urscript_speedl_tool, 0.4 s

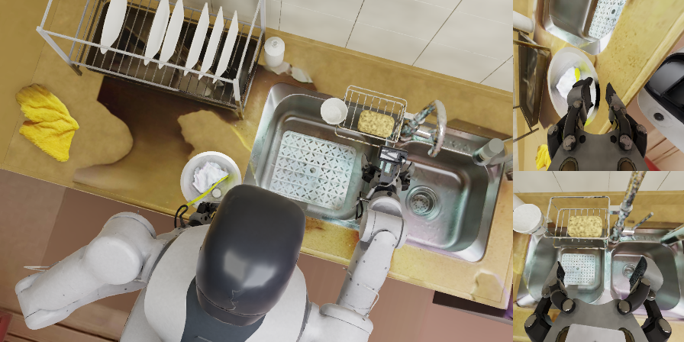R 343 1650 286, 18 59 79, 97 1 -23, 121. L -106 1787 172, 47 69 56, 20 53 -82, 22. Camera 1831, 0 99 15, 100 0 0

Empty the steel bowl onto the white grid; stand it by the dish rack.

speedl(in_tool([0.000, 0.000, 0.000, 0.00, 0.00, 0.00]), a=5) # right
rq_move(0) # right
speedl(in_tool([-0.001, -0.007, 0.003, 0.01, -0.01, 0.00]), a=5) # left
rq_move(255) # left
